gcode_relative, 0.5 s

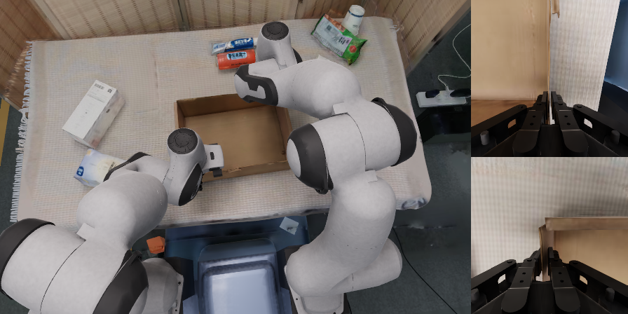R 578 -159 84, -1 0 -100, -100 -8 1, 7. L 302 88 85, 0 0 -100, -100 -7 0, 5. Camera 9 -17 1184, 30 -2 -95, -9 -100 -1

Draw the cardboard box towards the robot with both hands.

T1 G91 G1 X-26.7 Y-2.8 Z-3.4 A0.1 B0.0 C-0.8 S0.0
T2 G91 G1 X-22.2 Y1.6 Z-3.6 A0.3 B0.0 C-0.4 S0.4
